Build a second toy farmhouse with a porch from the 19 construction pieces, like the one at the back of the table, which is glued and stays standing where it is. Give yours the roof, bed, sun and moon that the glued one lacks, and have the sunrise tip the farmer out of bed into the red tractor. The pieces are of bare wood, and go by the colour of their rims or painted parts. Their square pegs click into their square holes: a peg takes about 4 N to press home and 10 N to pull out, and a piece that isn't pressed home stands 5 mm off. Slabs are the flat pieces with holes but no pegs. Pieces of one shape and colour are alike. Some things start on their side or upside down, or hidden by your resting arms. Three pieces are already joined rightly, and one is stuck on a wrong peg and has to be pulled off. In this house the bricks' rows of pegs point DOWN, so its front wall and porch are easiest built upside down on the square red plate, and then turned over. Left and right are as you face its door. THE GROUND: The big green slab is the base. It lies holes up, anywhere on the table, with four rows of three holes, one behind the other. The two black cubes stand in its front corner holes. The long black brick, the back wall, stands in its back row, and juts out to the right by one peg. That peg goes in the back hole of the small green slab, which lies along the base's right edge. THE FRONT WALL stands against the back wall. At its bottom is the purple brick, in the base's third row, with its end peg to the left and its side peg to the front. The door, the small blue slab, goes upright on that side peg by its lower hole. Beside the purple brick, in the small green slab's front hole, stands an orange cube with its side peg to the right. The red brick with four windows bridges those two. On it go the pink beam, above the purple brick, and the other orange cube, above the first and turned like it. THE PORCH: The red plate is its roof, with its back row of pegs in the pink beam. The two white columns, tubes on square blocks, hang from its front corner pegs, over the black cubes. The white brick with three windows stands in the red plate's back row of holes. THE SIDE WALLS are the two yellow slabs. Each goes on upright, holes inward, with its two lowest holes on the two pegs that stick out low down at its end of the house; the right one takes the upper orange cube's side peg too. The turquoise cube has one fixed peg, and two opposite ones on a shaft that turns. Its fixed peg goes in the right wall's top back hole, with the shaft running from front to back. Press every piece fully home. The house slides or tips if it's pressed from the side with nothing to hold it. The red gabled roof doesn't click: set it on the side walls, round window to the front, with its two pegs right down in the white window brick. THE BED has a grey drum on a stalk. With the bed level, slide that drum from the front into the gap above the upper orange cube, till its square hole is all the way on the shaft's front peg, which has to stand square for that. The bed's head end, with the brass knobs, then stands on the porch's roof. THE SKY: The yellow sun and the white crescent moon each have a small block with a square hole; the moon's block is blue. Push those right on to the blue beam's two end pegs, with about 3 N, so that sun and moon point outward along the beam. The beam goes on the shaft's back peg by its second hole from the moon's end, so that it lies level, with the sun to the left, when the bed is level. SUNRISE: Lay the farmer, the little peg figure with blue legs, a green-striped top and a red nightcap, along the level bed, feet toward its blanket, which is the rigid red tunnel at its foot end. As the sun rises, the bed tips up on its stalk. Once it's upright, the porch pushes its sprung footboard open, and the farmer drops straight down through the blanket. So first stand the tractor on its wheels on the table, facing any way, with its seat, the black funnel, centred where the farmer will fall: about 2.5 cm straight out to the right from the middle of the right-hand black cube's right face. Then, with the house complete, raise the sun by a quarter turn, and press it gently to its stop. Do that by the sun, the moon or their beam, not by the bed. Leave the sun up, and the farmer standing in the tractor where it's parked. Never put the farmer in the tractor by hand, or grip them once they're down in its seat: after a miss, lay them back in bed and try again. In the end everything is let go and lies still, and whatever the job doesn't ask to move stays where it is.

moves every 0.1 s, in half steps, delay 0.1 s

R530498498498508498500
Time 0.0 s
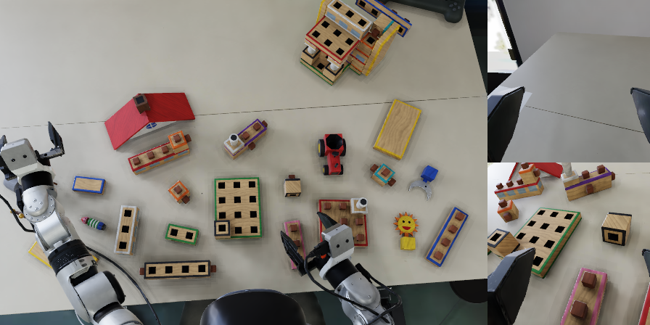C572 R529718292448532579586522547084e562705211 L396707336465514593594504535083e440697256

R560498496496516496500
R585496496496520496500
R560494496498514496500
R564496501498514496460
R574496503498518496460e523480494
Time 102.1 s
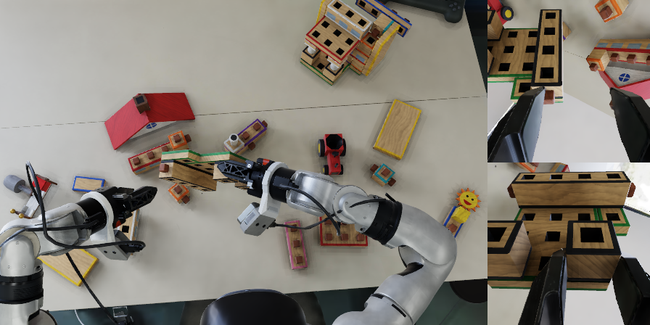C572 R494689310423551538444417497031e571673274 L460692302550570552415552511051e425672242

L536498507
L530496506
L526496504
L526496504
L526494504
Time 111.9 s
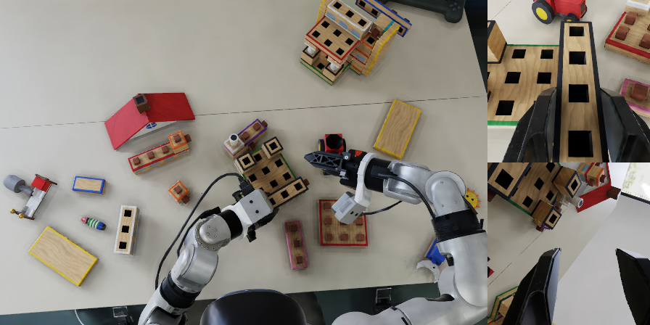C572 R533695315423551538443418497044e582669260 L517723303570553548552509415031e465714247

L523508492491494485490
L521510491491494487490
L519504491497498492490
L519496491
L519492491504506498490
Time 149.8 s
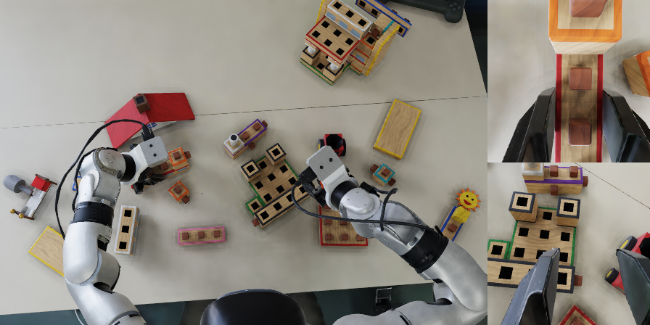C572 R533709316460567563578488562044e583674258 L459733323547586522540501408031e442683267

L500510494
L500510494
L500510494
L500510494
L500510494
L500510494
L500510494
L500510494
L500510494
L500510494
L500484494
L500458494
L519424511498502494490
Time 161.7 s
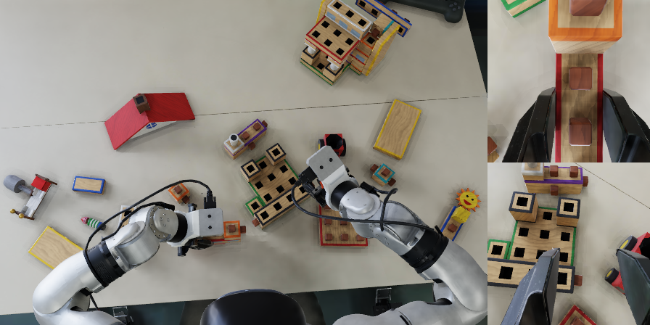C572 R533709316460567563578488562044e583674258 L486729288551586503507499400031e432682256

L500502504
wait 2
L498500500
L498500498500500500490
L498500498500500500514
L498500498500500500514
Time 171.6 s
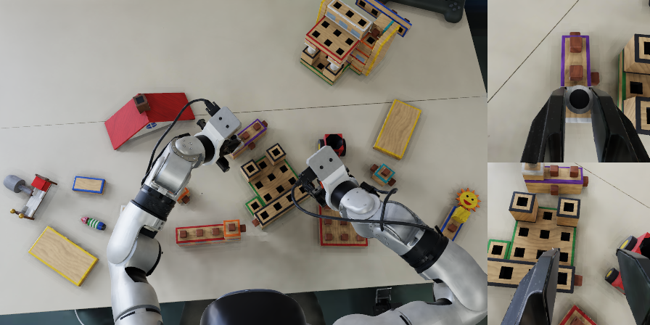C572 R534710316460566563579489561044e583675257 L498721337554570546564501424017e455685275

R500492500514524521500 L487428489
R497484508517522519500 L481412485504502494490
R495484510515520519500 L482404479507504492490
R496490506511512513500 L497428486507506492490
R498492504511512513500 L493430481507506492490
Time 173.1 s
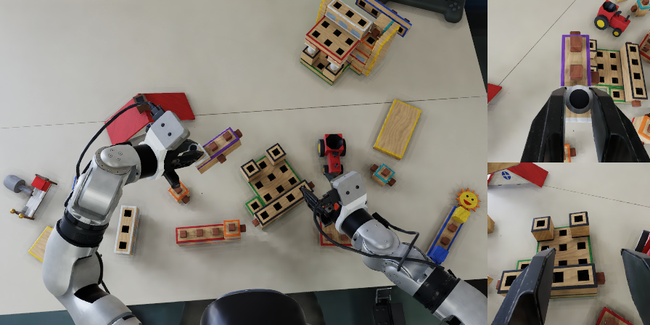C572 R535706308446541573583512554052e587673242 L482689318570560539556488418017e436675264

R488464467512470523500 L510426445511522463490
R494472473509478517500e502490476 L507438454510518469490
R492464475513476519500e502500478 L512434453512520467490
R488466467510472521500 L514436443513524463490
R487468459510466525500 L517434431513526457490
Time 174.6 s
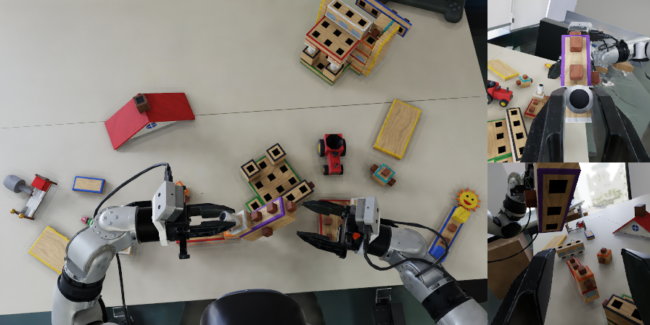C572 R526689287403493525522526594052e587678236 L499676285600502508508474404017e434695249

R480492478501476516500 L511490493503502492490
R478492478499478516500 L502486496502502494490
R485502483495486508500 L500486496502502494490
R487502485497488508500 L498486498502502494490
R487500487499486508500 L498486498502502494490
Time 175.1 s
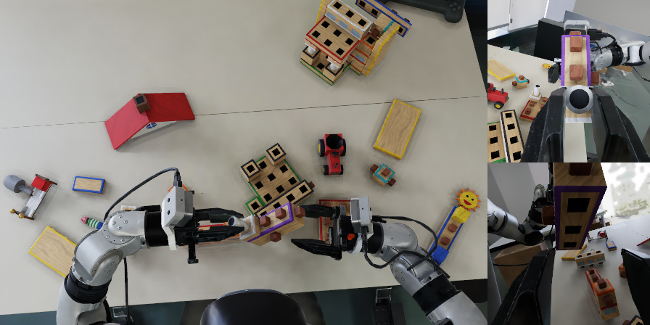C572 R522687284402483512507525597052e586683239 L502676284600501508508474404017e435696248

R485498489499486510500 L498488498502500494490
R485500489497486508500 L498492500
R485498487497486508500 L498494502
R487498489497488508500
R491502491498492504500
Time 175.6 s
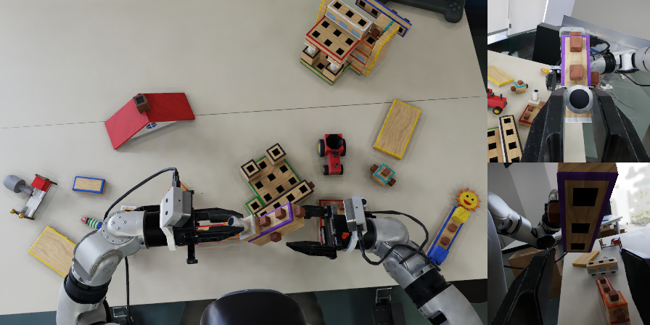C572 R519686283403477502497523597052e585686241 L502675284600499507507475403017e435696248

R494504494496496502500
R496504496
R498502496
R498502496
R498502496
R498500496
hold
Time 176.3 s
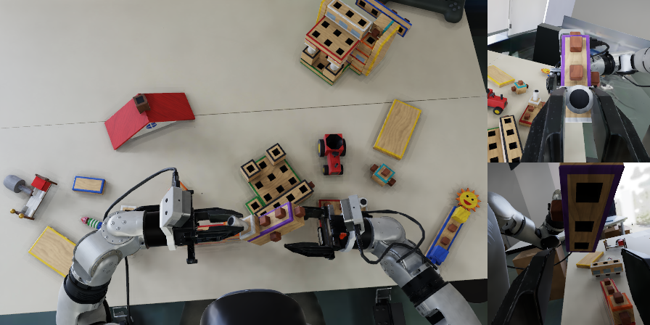C572 R518686282403476500494524597052e584687242 L501675284600499508507475403017e435696248

hold
hold
hold
R482498497
R468494494500498500500
R470494494
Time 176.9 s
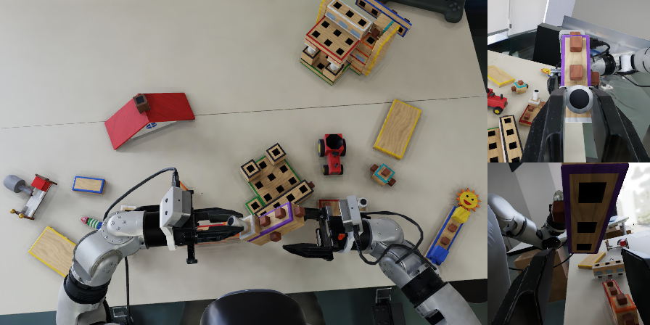C572 R517686282403475500494525597052e584688242 L501675284600499508507475404017e435696248

R472494496
R474494498
R472492498
R476496498
R480496501
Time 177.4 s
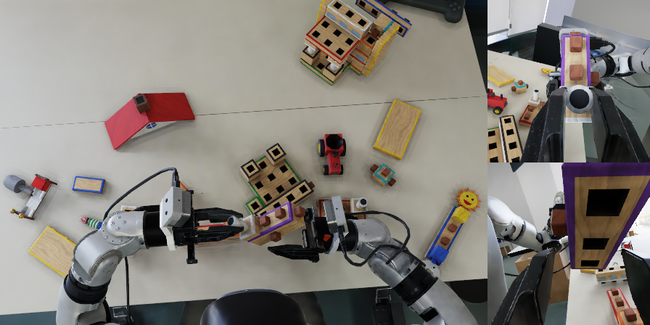C572 R511684281403475499493525596052e583689245 L501675284600499508507475404017e435696248

R482496501
R486496501
R486496499
R484496499
R488496499502500500466
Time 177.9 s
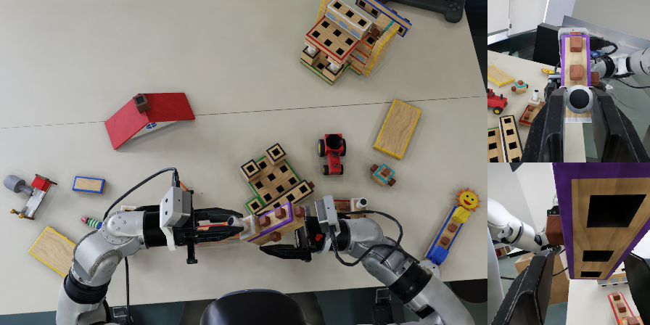C572 R508684281403476499493526596052e582691246 L501675284600499508507475403017e435696248

R492498499502500500466
R496498500502500500479
R498498500504498500488
R498498500504498500487
R498498500502498500487
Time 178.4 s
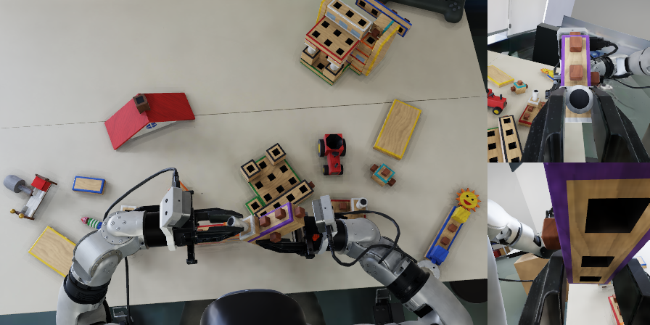C572 R507684281403476500493526596031e582691246 L501675284600499508507475403017e435696248

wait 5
R500504498 L500498502502500498490
R502510498498500498490 L498492504
R502516500496500496490 L496488506504498496490
R504520500494502494490 L493482508506498494490
R506526500493502491490 L491478509506496494490
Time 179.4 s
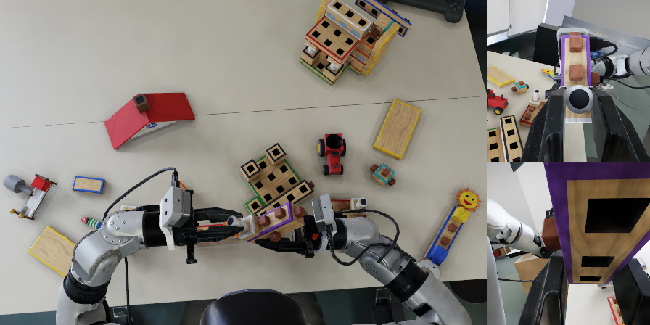C572 R507684281403475499493525597031e581691247 L501674284600499507507475403017e435696248

R506530502493502489490 L491472511509494493490
R508534505491502487490 L489468511511494491490
R508540507489504485490 L489462513513494489490
R512540505491504487490 L485460513513494489490
R514526503494504494490 L487474507506498494490
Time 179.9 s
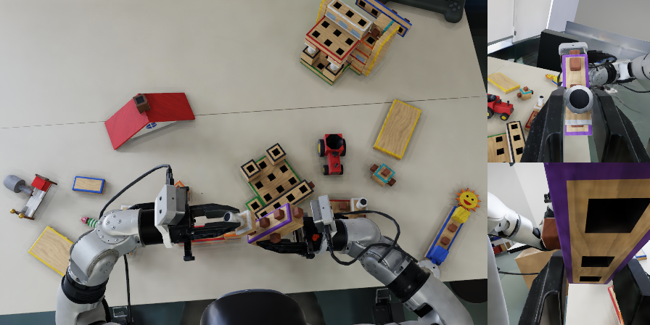C572 R507688281402480499493529596031e582691246 L500671285599495510509479403017e435696249

R518516505 L486482505
R514512505 L488486503
R510506505 L492492503
R506502504 L496494502
R506502506 L496496504
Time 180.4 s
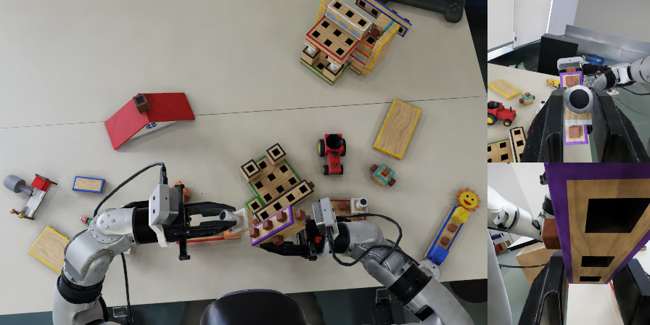C572 R509690281402482499494530595031e582691245 L499669285599494510508481402017e434695249

R506502506 L498496504
R506502506 L498496504
R504500504 L498496502
hold
hold
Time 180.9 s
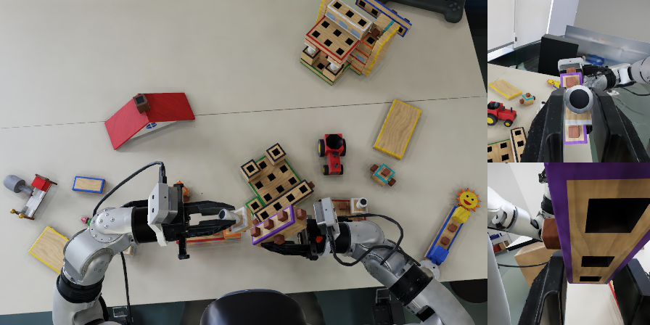C572 R510691281402482500495530595031e582690244 L498668285599494510508481402017e434695249

hold
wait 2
R527504512496512496490
R556508524495524488490
R554504524497522488490
R556496532501522490490
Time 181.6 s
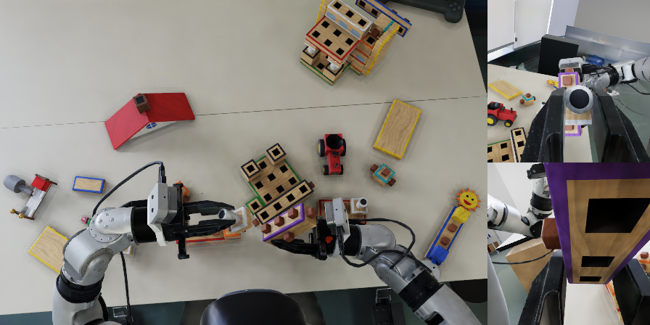C572 R517693284401489511507533594031e585685241 L498668285599494510508481402017e434694249

R561496541501524490490
R565500543499526488490
R567496547501526490490
R568498551499526490490
R572498553499526488490
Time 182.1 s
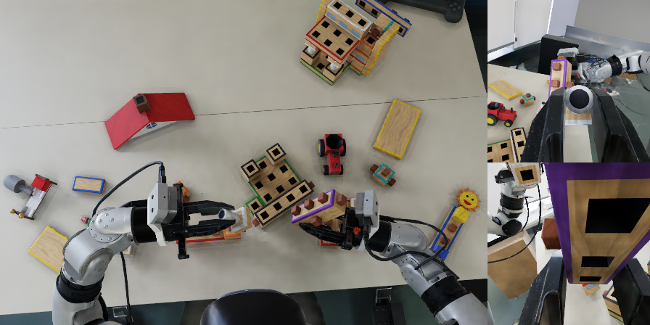C572 R530693292404498529527533590031e587677238 L498668285599494510508481402017e434694250

R570500555497526486490 L516504505503502512490
R572500557497526486490 L531508510504504522490
R570500555497526486490 L541514513504506528490
R568500555497526486490 L549536520502504530490
R566498555497528486490e500496506 L558552524502504530490
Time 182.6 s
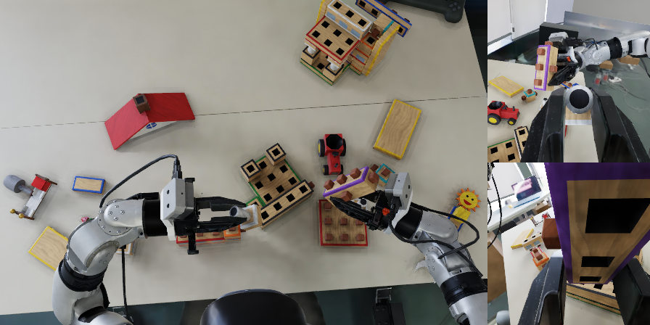C572 R543694302411508544544532584031e588673239 L504668286600505506507486401017e436690256

R566498555497528486490e499500508 L564562527502504530490
R562498551497528486490 L564566527502504528490
R557500546497526484490 L560568527504502526490
R553500544497526484490 L560570527504502524490
R540498533499520488490 L543550519505500518490
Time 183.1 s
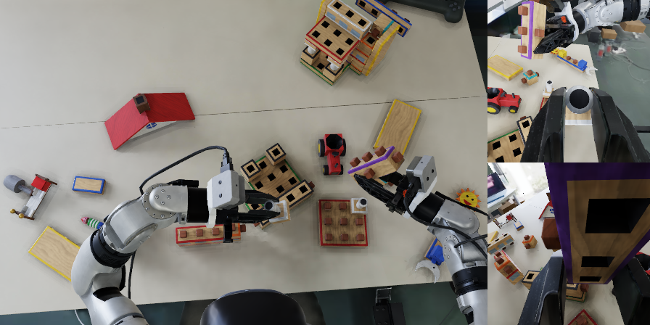C572 R554694312422518560562529573031e588672240 L517679291597524502505490401017e443688266

R536500527497520490490 L543548519505502516490
R534502525497522488490 L547552521505502516490
R536500527497526486490 L557558522507504519490
R529496520499520490490 L539546517507502517490
R515492513500510496490 L539548517507502517490
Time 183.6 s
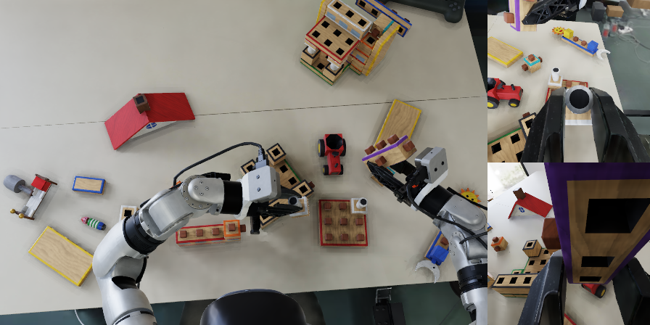C572 R561695317434526570575525562031e588670241 L527690295593536501504492400017e451688271

R509492509 L545552517507502517490
R508494507 L555562520509504519490
R508496505 L539546515507504515490
R508496505 L535548517509502515490
R508496505 L539552517509504517490
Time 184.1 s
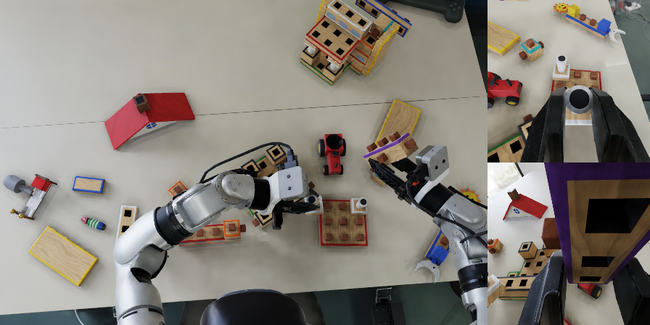C572 R562695317435527571576524560031e588669241 L535702299588547501504495400017e460688275

R506496502e500510498 L547560519509504519490
R504496502e500510496 L535546515509504517490
R502496502 L525540512509504515490
L523534508509506515490
L521532510507504513490
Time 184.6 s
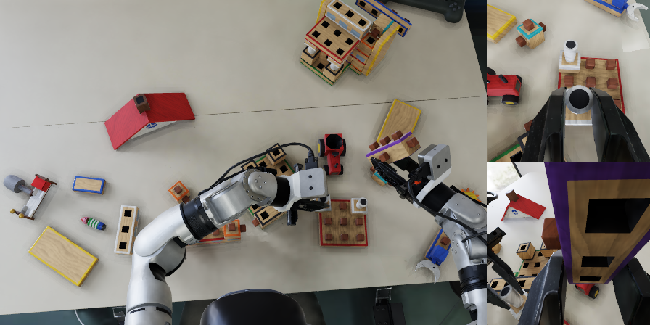C572 R562694318436527572577524559031e588670241 L542714302581559501503498400017e468688276

L520524505507504511490
L518518503507506509490
L514514503507506509490
L516512501506506506490
L514512501506504504490
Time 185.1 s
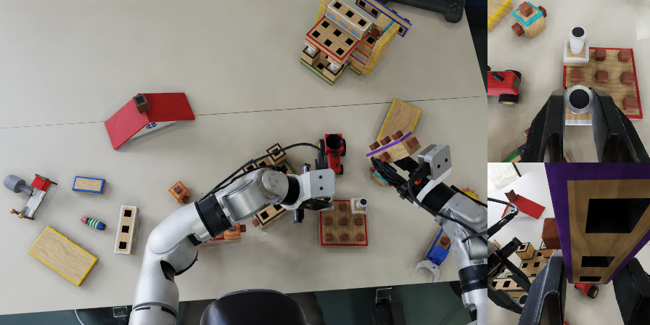C572 R563694318436527572577524559031e588670241 L545719303577564501501500400017e473687277

L516510499506504504490
L514508499508506505490
L512504499506504504490
L510498499506504502490
L508496497504504500490
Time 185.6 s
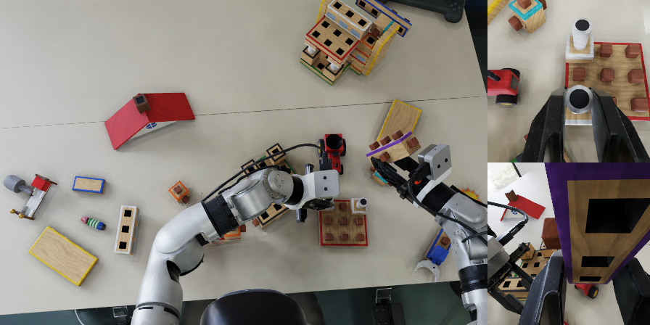C572 R563694318436527572577524559031e588670241 L546721304575566501501500400017e475687277

L508496497504504500490
L508494495504504500490
L508494495504504500490
L506496494504504500490
L504496498
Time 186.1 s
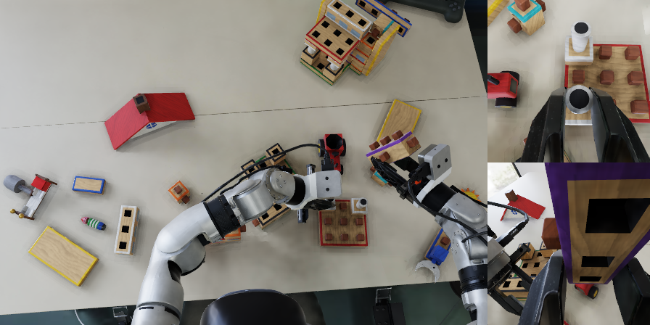C572 R563694318436527572577524559031e588670241 L547721304575566501500501400017e476686277

L504496496
L502498498
hold
hold
hold
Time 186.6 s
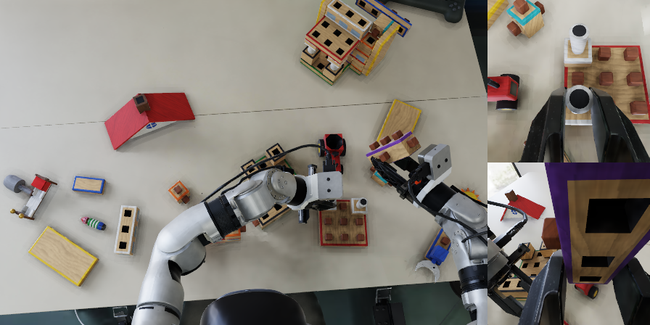C572 R563694318436527572577524559031e588670241 L547721303575566501499503400017e476686277

L502500498498500498490
L504500496496498498490
L504502496
L502504498
L500506500
L500508500
L500508502
L498506502
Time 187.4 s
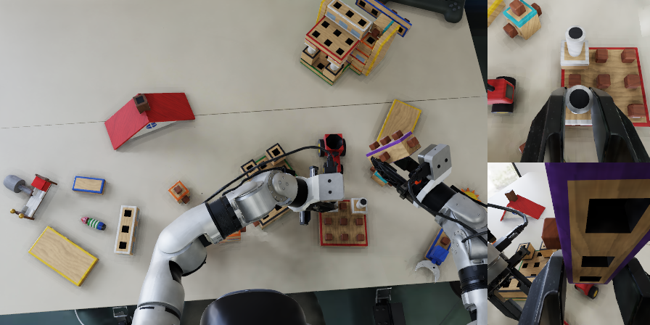C572 R563694318436527572577524559031e588670241 L548721303575566500499502400017e476687277

L498506502
L498504502
L498504502
L498504502
hold
hold
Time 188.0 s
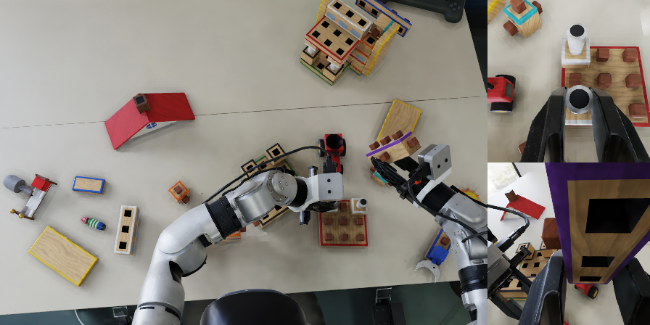C572 R563694318436527572577524559031e588670241 L548722303575566500500501400017e477687276

hold
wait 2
L500502500498502500490
L500504500
L500506500
L500506502
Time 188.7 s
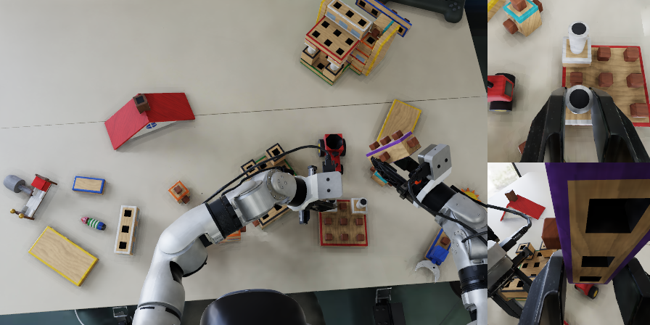C572 R563694318436527572577524559031e588670241 L548722303576565500500500400017e477687276

L498508500
L496506504
L494508504
L498508502
L500508498
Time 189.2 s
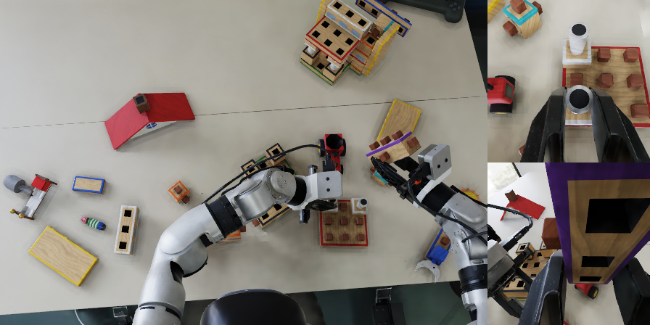C572 R563694318436527572577524559031e588670241 L548722303576564499499500400017e477687276

L496508494
L493510491
L488508493
L486508497
L498506498
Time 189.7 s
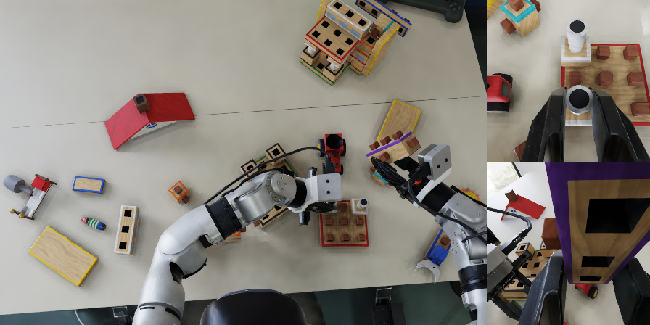C572 R563694318436527572577524559031e588670241 L548723303576565500499500400017e477688276

L506508500
L500514504
L496518502500498504490
L490522499499498508490
L488528501497496510490
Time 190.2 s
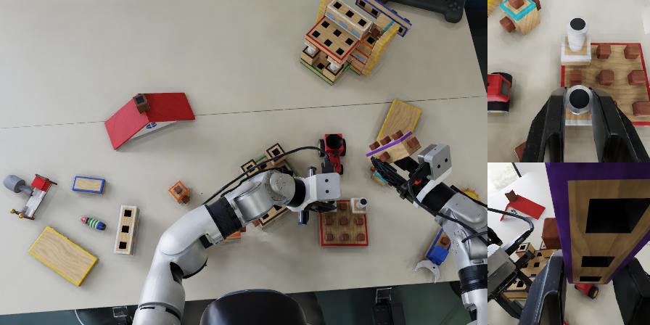C572 R563694318436527572577524559031e588670241 L548724303576565499499500400017e477688276

L484534501497496510490
L482536501497496510490
L484532501497496510490
L484530501497496512490
L484528499495496512490
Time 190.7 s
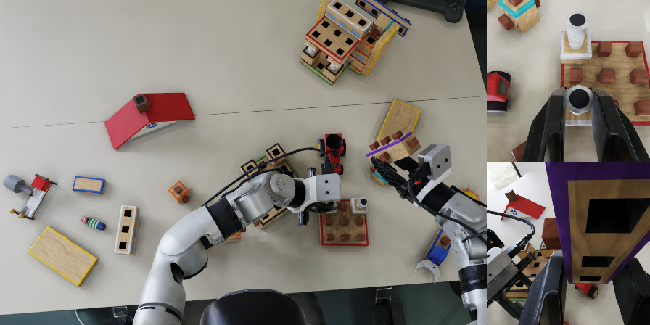C572 R563694318436527572577524559031e588670241 L548725303576564499499500400017e477689276

L486526499497498510490
L494512498500500506490
L502496498502502500490
hold
L498504500
L498506500
L496506502
L496506502
L496506500
L496504500
L496504502
L496504500
L498504500
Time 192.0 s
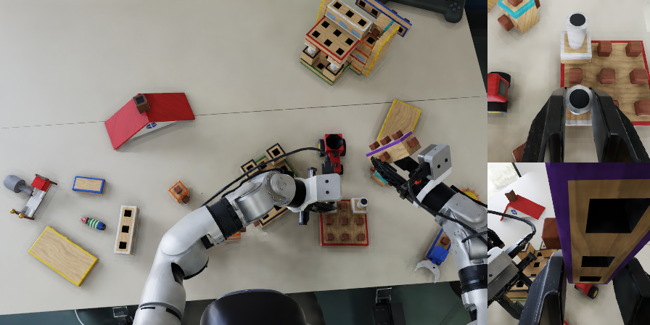C572 R563694318436527572577524559031e588670241 L548725303576565499499500400017e477688276

hold
L500502500
L500500500500500500490
L500500500500500500514
L500500500500500500514
L500498500500500498510
L504492500
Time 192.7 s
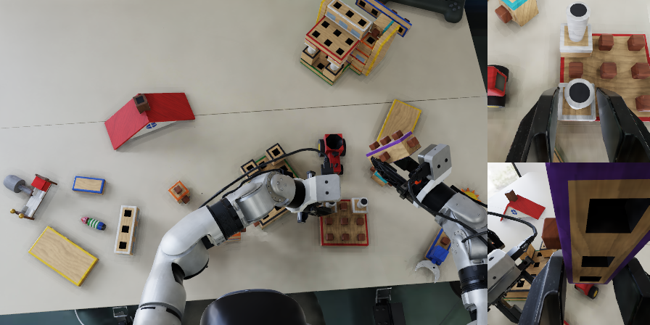C572 R563694318436527572577524559031e588670241 L547726303575567499499500400030e477688276

L506492498
L506492498
L504494498
L502496500
hold
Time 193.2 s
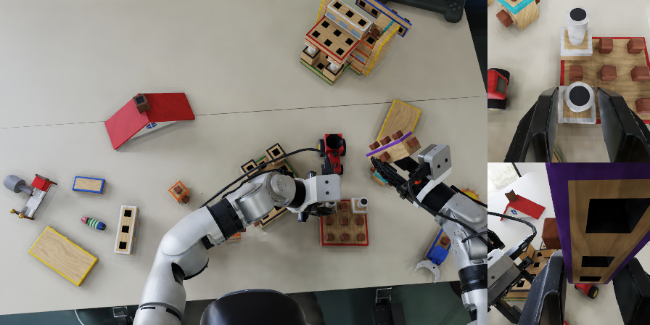C572 R563694318436527572577524559031e588670241 L548726303576565499499500400030e477689276

hold
hold
hold
L484486499
L470474500
L460464497
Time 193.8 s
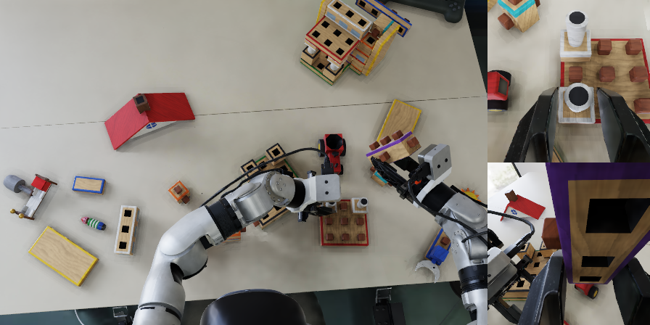C572 R563694318436527572577524559031e588670241 L547724303576565500499501400030e476688276

L462462493
L476474494
L492484495
L500494500
L502494498
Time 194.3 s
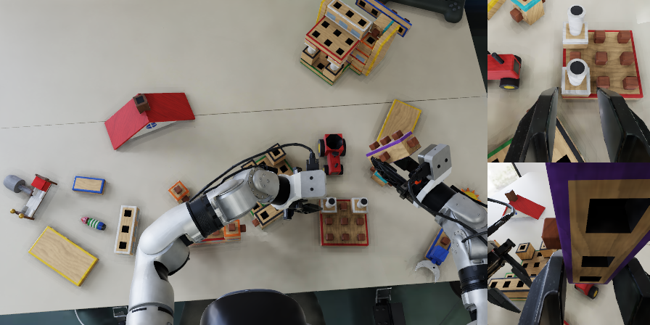C572 R563694318436527572577524559031e588670241 L540720303576565500499500400030e469687277

L502496500
L502496500
hold
hold
hold
